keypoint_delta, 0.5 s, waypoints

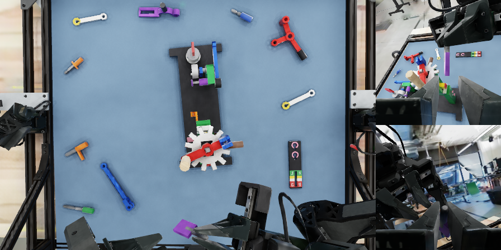R 9 345 -168, -90 -30 32, 24 25 94, 7. L -58 346 -186, 77 49 40, 27 33 -91, 21. Camera 697, -3 100 -2, 100 3 0

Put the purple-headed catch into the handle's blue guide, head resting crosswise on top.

R514477512508509533508508517 L501500500501502496498499504
